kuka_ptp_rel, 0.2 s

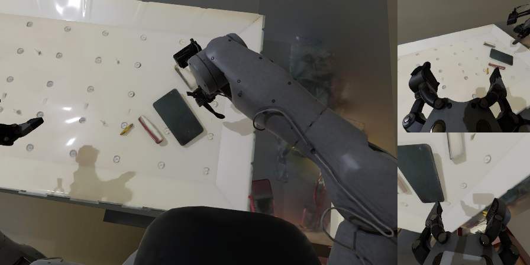R joints -143 91 152 -64 31 14 74, 501 24 212, 21 1 -98, 68 -72 14, 107. L joints 92 -55 -154 -121 0 -29 -80, 352 454 334, 89 -35 -27, -36 -93 2, 121. Camera 191 23 879, 27 4 -96, 15 -99 0

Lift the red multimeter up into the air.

R: PTP_REL {A1 3.17, A2 -3.91, A3 -1.90, A4 -6.31, A5 3.61, A6 1.26, A7 -0.51}
R: GRIP(107.9)
